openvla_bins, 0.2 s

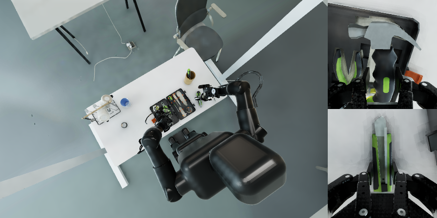R 334 -92 1187, -1 5 100, -99 13 -2, 34. L -6 94 1105, -5 4 100, -75 66 -6, 44. Camera 1180, -1 -15 -99

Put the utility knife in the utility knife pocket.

128 128 128 128 128 128 51 133 127 137 129 129 133 80
